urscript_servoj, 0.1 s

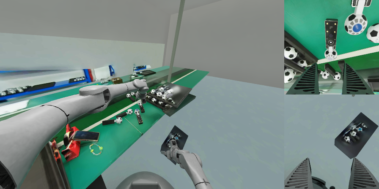R joints -68 0 0 -102 1 -55 0, 424 -223 -232, 49 1 -87, 0 -100 -1, 119. L joints -28 11 87 -54 54 -16 -59, 790 43 124, 64 8 -77, -25 96 -10, 75. Base. Camera 44 23 621, 87 0 -50, 0 -100 0
servoj([-1.1896, 0.0020, -0.0028, -1.7889, 0.0103, -0.9638, 0.0001]) # right
rq_move(3) # right
servoj([-0.4867, 0.1872, 1.5262, -0.9414, 0.9425, -0.2752, -1.0356]) # left
rq_move(95) # left
set_base([0.000, 0.000, 0.0000])

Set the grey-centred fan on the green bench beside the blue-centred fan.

halt
